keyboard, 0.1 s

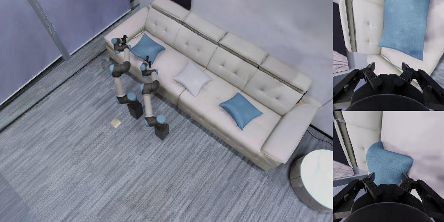R -269 2425 2066, 19 45 87, -12 89 -43, 85. L -563 2245 2246, 41 64 65, -29 77 -57, 85. Camera 2933, 0 89 45, 100 0 0

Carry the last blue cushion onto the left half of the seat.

R> a1 r5 s3
